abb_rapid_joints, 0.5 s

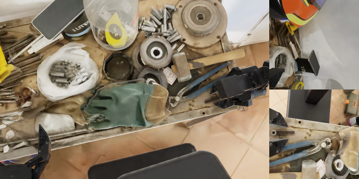R joints 64 -93 -33 -135 -19 26 43, 255 -238 36, -4 38 -93, 100 10 0, 26. L joints 74 22 21 -148 24 -5 2, 286 290 175, 95 -12 -27, -14 -99 -4, 103. Camera 167 27 1034, 16 -3 -99, -21 -98 0
T_ROB_R: MoveAbsJ [64.1,-93.1,-33.3,-134.5,-19.5,25.6,43.0], vmax, fine, tool0;
T_ROB_R: g_MoveTo 26.4;
T_ROB_L: MoveAbsJ [74.1,22.1,21.0,-148.0,24.2,-4.7,1.8], vmax, fine, tool0;
T_ROB_L: g_MoveTo 103.0;

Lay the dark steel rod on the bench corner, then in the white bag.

T_ROB_R: MoveAbsJ [66.1,-96.6,-32.7,-133.1,-21.5,24.8,39.1], vmax, fine, tool0;
